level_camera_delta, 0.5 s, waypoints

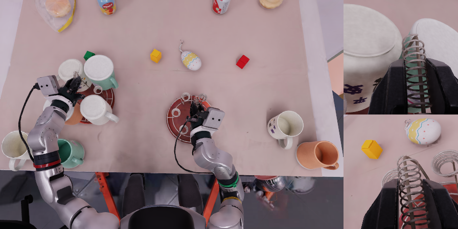R 94 700 216, -9 34 93, 90 43 -7, 17. L -292 700 301, 18 36 92, 90 -43 -1, 14. Camera 853, 2 97 26, 100 -2 0

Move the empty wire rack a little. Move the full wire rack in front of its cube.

R496501499500499501483 L499503500500499499486
